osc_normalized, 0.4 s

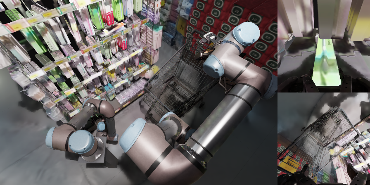R 372 -365 1230, 49 -2 -87, 2 100 -1, 88. L 453 513 244, 57 48 -66, 65 -76 0, 60. Camera -189 -16 1797, 54 2 -84, 0 -100 -2

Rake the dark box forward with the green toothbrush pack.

[0.000, 0.000, 0.000, 0.000, 0.000, 0.000, -1.00, 0.071, 0.307, -0.039, -0.038, 0.046, 0.000, 0.10]
